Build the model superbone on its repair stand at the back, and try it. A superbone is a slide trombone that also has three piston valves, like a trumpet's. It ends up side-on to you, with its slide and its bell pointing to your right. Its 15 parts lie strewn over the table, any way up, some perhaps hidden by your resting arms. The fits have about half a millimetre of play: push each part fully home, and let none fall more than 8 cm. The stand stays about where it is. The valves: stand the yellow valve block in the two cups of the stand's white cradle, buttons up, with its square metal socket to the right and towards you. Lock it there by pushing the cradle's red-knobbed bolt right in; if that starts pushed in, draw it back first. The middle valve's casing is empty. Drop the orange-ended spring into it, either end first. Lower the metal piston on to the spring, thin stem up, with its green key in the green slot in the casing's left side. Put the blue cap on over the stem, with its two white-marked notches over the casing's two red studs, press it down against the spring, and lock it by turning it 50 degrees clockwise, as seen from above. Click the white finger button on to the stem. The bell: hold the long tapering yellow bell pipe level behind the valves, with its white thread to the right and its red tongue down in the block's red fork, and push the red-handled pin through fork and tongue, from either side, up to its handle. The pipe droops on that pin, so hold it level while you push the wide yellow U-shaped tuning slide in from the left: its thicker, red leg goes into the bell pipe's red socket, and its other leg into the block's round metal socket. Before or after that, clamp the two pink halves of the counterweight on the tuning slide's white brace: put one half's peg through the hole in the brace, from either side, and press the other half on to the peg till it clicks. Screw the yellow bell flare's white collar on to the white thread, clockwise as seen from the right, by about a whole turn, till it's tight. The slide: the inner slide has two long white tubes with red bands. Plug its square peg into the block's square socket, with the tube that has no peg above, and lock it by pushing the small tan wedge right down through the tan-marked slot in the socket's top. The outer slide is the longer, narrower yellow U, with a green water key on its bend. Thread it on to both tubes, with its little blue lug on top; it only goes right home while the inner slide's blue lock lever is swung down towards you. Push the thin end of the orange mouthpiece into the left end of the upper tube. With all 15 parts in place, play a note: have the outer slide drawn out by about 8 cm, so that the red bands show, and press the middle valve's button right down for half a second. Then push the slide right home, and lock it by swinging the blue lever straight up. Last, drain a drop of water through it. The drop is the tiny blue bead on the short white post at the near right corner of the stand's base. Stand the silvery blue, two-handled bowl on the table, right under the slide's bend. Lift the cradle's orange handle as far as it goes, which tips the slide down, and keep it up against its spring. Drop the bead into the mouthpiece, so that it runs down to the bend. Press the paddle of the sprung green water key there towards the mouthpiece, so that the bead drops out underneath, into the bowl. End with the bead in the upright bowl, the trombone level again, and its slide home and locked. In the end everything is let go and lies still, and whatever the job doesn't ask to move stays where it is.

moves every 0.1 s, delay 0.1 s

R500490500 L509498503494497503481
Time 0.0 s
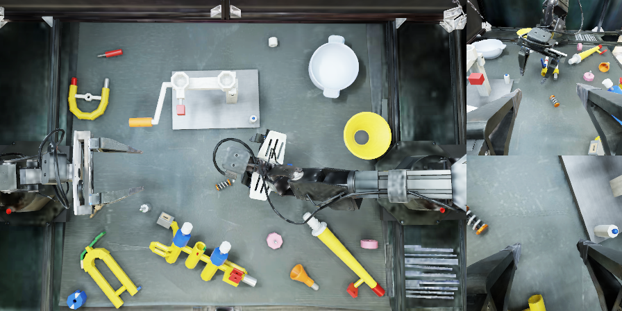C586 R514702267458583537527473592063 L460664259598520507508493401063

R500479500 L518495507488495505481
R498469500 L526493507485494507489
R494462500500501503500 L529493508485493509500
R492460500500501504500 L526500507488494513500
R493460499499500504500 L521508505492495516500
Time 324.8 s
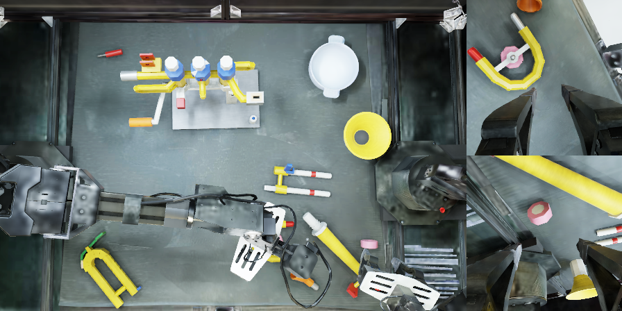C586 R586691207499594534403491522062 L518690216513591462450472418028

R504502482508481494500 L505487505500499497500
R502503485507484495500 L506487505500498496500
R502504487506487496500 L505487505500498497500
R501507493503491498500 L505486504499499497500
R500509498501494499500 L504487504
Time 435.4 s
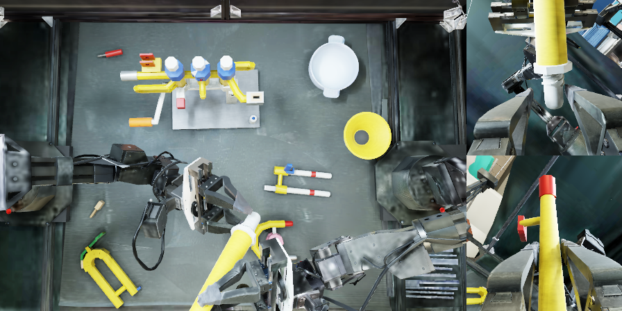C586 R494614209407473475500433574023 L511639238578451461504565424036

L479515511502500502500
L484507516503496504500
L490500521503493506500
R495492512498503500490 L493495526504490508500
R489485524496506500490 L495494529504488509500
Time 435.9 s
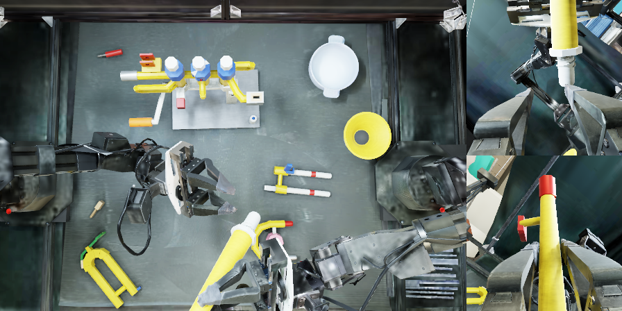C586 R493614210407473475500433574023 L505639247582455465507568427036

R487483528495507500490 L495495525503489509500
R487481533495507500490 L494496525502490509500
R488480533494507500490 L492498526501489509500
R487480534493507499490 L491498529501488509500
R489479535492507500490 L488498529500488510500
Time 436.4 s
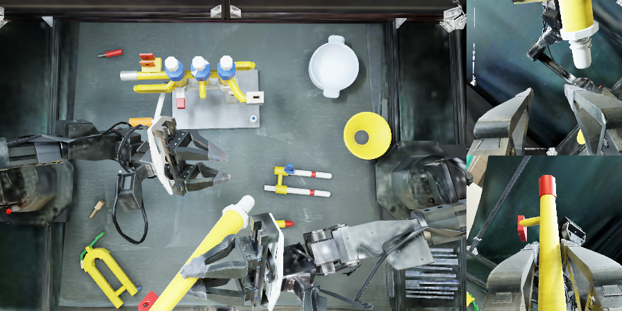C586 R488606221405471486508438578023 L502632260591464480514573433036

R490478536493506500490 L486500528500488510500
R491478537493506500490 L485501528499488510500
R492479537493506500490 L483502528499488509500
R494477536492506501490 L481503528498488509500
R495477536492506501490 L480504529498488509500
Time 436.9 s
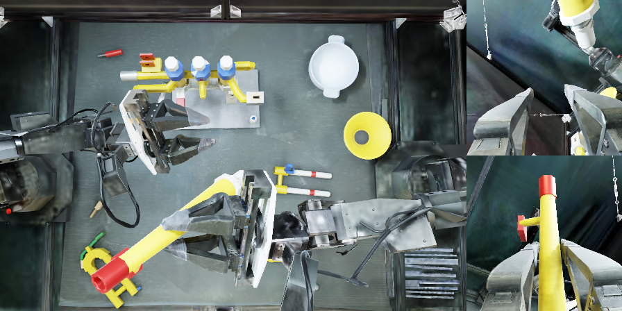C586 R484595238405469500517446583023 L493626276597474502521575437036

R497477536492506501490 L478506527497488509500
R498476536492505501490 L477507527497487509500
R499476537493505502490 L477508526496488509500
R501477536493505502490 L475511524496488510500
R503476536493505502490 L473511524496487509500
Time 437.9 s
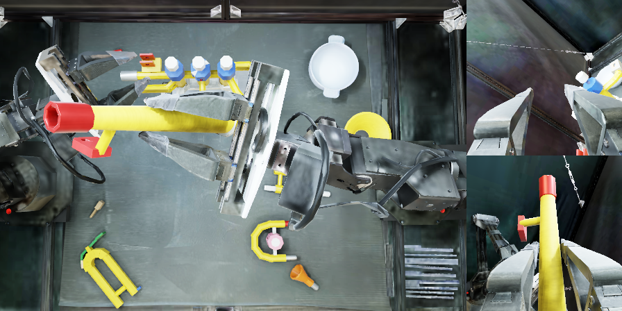C586 R483577265407469518529462588023 L466622297591491541534574441036

R491516515497498487490 L469525517493488511500
R490519511498498487490 L475526514493490510500
R489523513497498485490 L477530512493490512500
R488528516496498483490 L476537513491489515500
R491523515498499486490 L483533509492492513500
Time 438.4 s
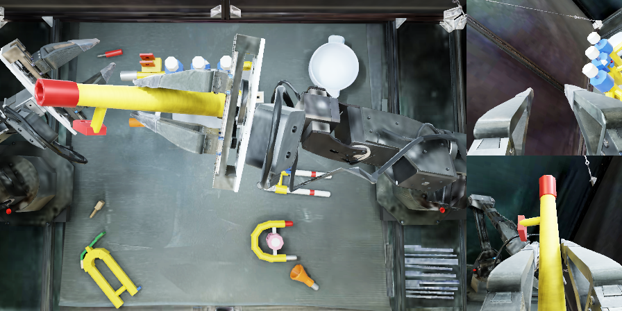C586 R479584271402488515519462590023 L451627303582504557537573442036

R491523520496500488490 L486530507492493512500
R488524522493499489490 L486530505493493512500
R487526524493499489490 L485530505493492512500
R488527526492500489490 L487525504494493511500
R489527527491500489490 L491521503495495510500
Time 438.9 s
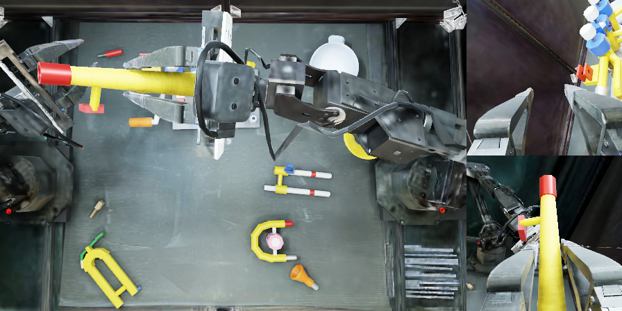C586 R473595280401508514510465593023 L442634306573521565536569437036

R490528527490500489490 L494516501495497509500
R492529529489500489490 L498511499494498506500
R494529529489500490490 L501506498494499504500
R495529529489499490490 L503504498494499503500
R498528528489499490490 L504503498495500503500
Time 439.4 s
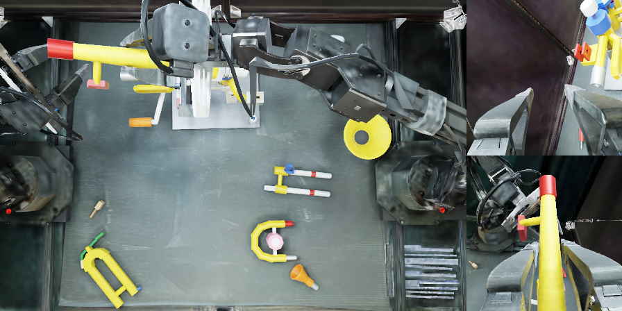C586 R468609292404527511504476597023 L437637306567530568536566435036

R501527528488499490490 L505503498496501503500
R502527527488499491490 L505504498496501503500
R504526527488499491490 L505504499497500503500
R507526527488499491490 L505504499498501503500
R507523523489498492490 L506505499498501503500
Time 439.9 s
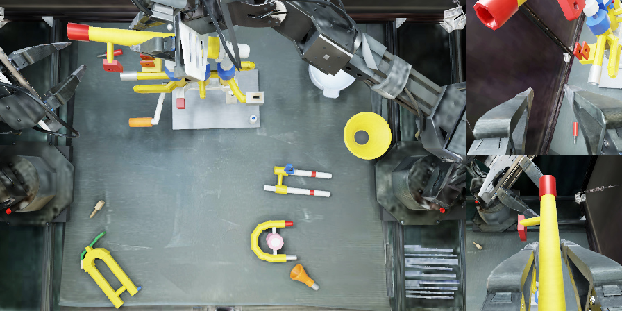C586 R468624305411545503499493600023 L436637305565535568538563432036

R509520521489498493490 L505504499498501502500
R510516518490499494490 L506504499498501502500
R508512513492499496490 L506504499499501503500
R507510510494499497490 L507505499499502503500
R506506507495499498490 L507505500500502503500
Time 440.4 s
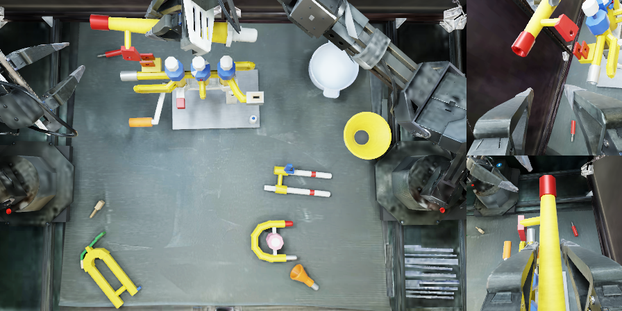C586 R470634314416554496498505600023 L435637305564536568538561431036

R505504505496499499490 L506505501
R504503503 L506505501
R503502500 L507505500
R503503500 L506505501
R503505499 L506505501
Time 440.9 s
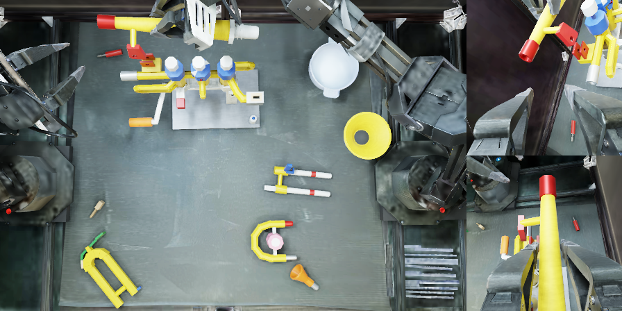C586 R471638316417555493497508600023 L435637305565536567538561431036

R503504499 L506505500
R504501499 L507505500
R504499499 L507505500500502502500
R504495499 L507506501
R504493499 L506506501
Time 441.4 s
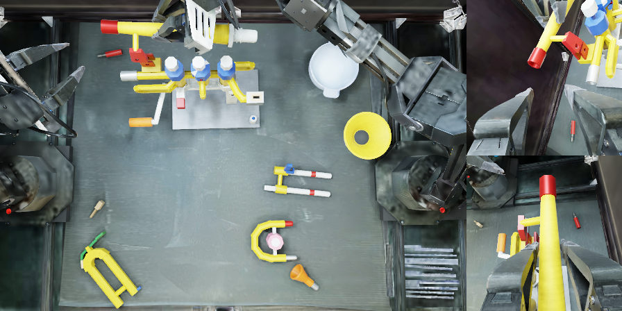C586 R471642316417556493497509600023 L436636305565536567538561431036

R505492499 L505507501500501503500
R505492499 L505507501499501503500
R504490499 L506508501499501504500
R503489498 L506507501500501503500
R503489497 L506506501500501503500
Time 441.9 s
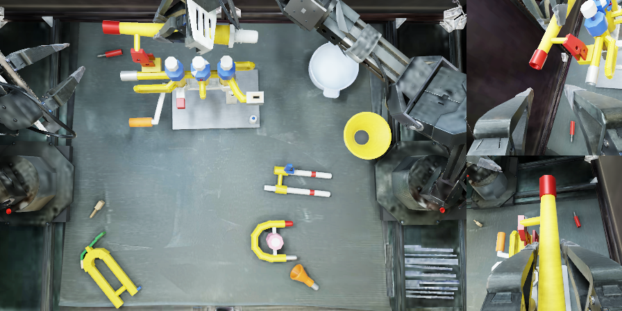C586 R471643316417556492497510600023 L435636305565536567539561431036

R503489497 L507506500500502503500
R503488497 L507507500500502503500
R503488497 L507507500499502503500
R503488497 L507507500500502503500
R503488497 L507506501500502503500
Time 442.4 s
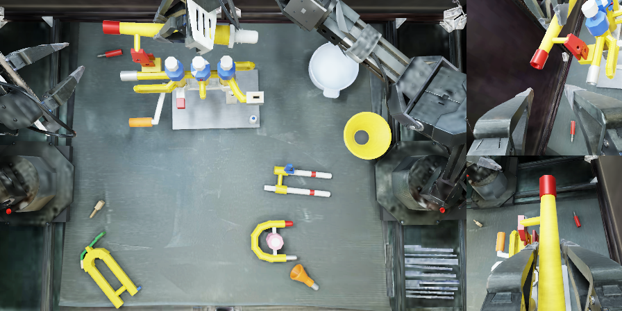C586 R471643316417556492497510599023 L435636305565536567538561431036

R503488498 L507506501500502503500
R503488497 L507507501500501503500
R503489497 L506506501500501503500
R503488497 L507507501500502503500
R503488497 L507507500499502503500
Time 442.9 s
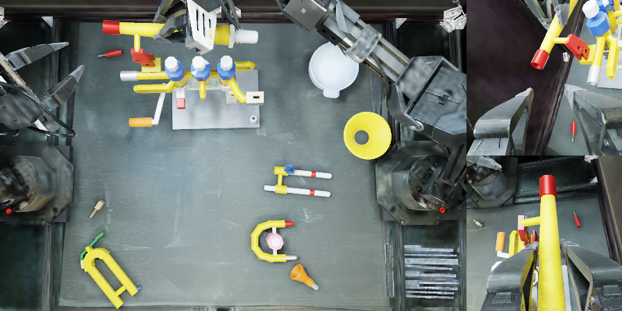C586 R471643316417556492497510599023 L435636305565535567539561431036

R503489497 L507507500499502503500
R503488498 L506507501500501503500
R503488497 L506507502500501503500
R503489497 L506507501500501503500
R503489497 L506507501499502503500
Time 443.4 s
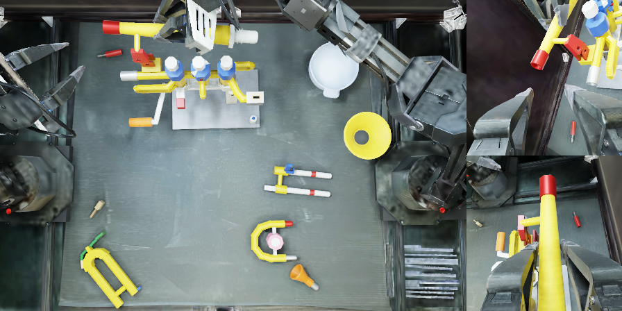C586 R471643316417556492497510599023 L435636305565535568539561431036

R503489497 L507507500499502504500
R503488497 L506507501499501503500
R503489497 L506507502500501503500
R502491498 L506507501500501503500
R502493498 L507507501500502503500
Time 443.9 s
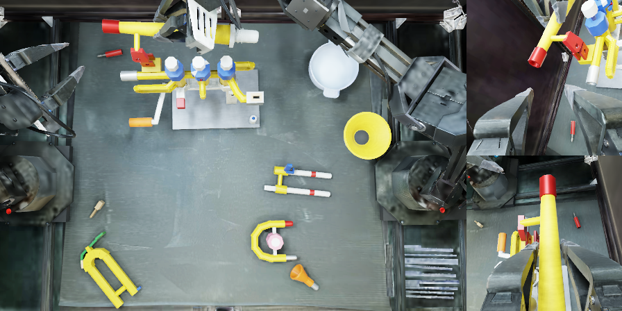C586 R471642316417555492497509600023 L435636305565535568539561431036

R502493498 L507507501500502503500
R502493498 L507507501499502503500
R502493499 L506507501499501503500
R502494499 L506507502500501503500
R502495499 L506508502500501503500
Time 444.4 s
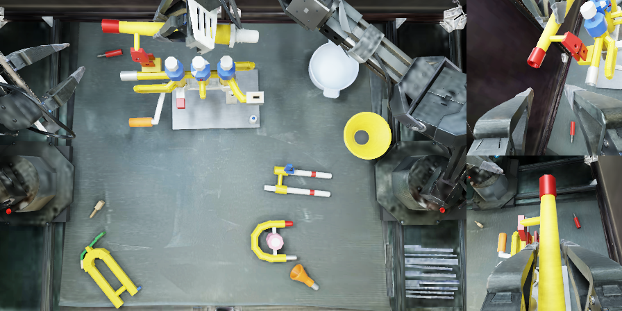C586 R471641316417555492497509600023 L436636305565535567538561431036

R502495499 L506508501500501503500
R502495499 L506507501499501503500
R501496499 L506508500499502503500
R501496499 L506509500499502503500
R501497499 L506508501500501503500
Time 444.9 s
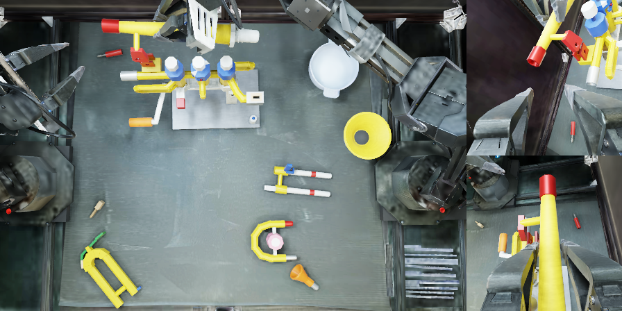C586 R471641316417555492497509600023 L436636304565535567538561431036

R501496499 L506507502500501503500
R501496499 L506508501500501504500
R501497499 L506508501499501503500
R501497500 L507508500499502503500
R501498500 L507507500499502503500
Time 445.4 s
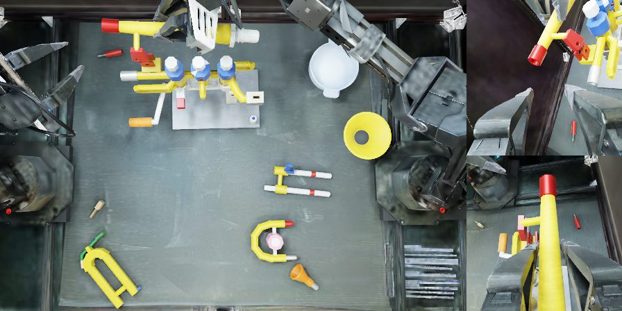C586 R471641316417555492497509600023 L435636305565535567539561431036

R501498500 L507508501500502503500
R501498500 L506508501500501504500
R501498500 L506507501500501503500
L506508501499502503500
R501498500 L507508500499502503500
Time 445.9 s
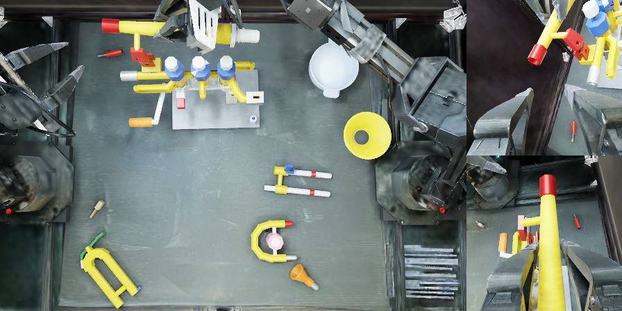C586 R472641316417555492497509600023 L436636304565535567538561431036

R501498500 L506508501500501503500
R500498501 L506507502500501503500
L506507501500502503500
L507508500499502503500
L506508501499501503500
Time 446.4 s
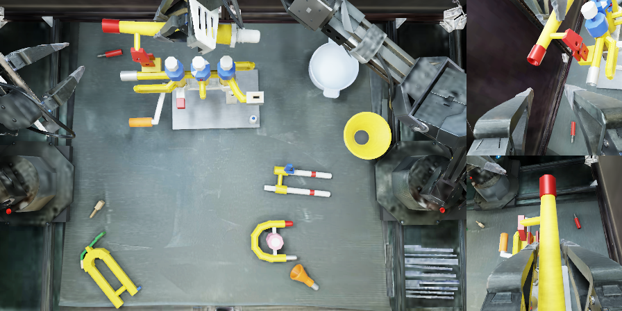C586 R472640316417555492497509600023 L436636305565535567538561431036

L506509502499501504500
L506508501500501504500
L506508501500501503500
L507507501500502503500
L507507500500502503500
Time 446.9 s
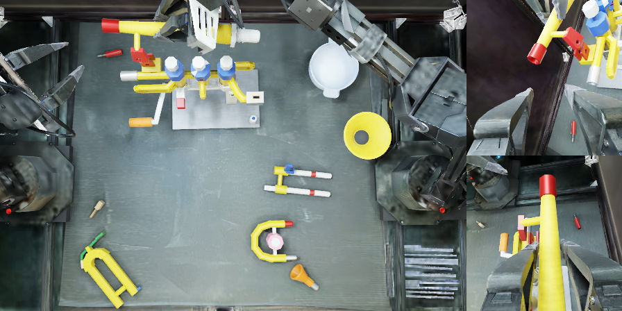C586 R472640316417555492497509600023 L435636305565535567538561431036

L507508500499502503500
L507509501499501503500
R500502500 L506508501499501503500
L506508501500501504500
L506508501500502504500
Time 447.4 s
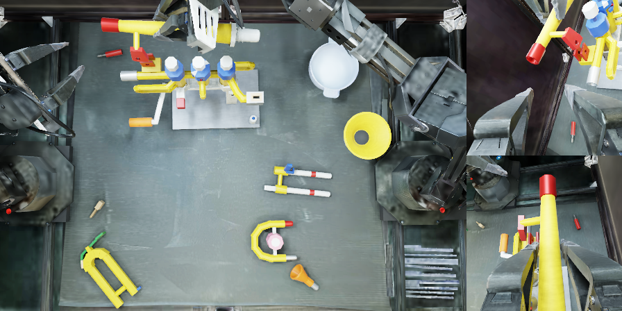C586 R472640316417555492497509600023 L435636305565535568539561431036

R500502500 L507508500500502503500
L507508501499502503500
R500502500 L506507501499501503500
R502503500 L506508501499501503500
R504504501499500501490 L506508502499501503500
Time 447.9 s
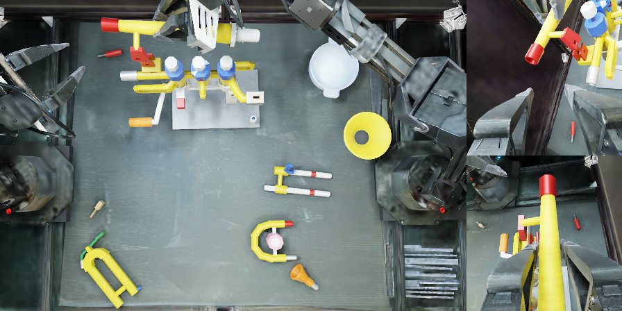C586 R472640316417555492497509600023 L436636305565535567538561431036

R505505501 L506508501500502503500
R505502501500500502490 L506507501500502503500
R505499500 L506507502500501503500
R504498499500499502490 L505508502499501503500
R503497498 L506509501499501504500
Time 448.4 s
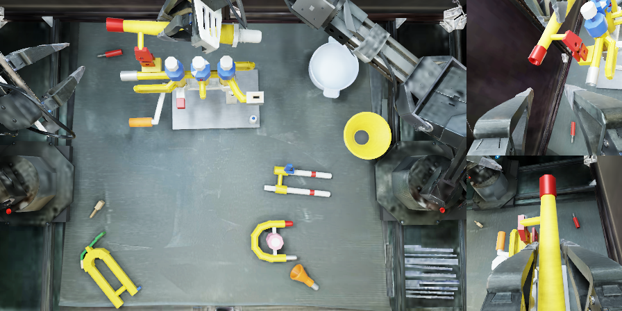C586 R473642317416553492496509600023 L436636304565535567538561431036

R502497499 L506508502500501503500
R501496498 L506508502500501503500
R502497498 L506508501499501503500
R501497497 L506508501499501503500
R501497497 L506509501499501504500
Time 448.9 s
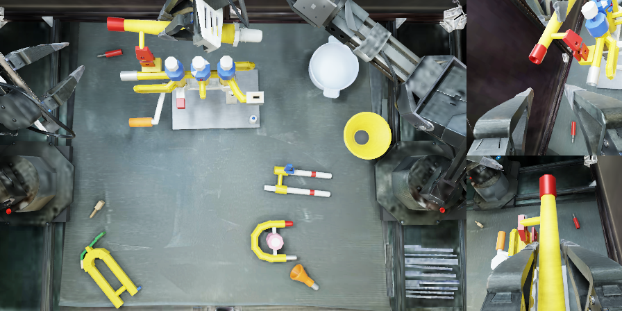C586 R473642317416553492496509599023 L435636305565535567538561431036

R502498498 L506508501499501503500
R501497497 L506508501499501503500
R501496497 L507507501500502503500
R501496497 L507507501500502503500
R501496497 L507508500500502503500
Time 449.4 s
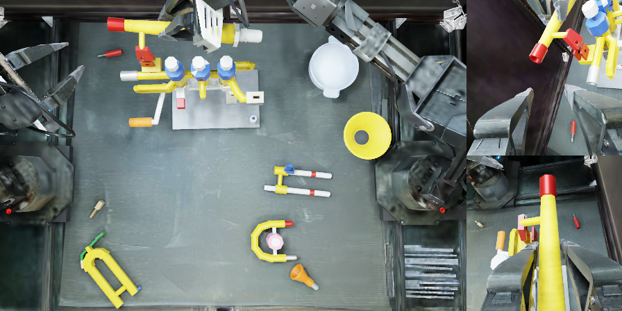C586 R473642317416553492496510599023 L435636305565535567538561431036

R501496497 L507509501499501503500
R502496498 L506509501499501503500
R501498497 L506508501499502503500
R501500498 L506508500500502504500
L506508501499501503500
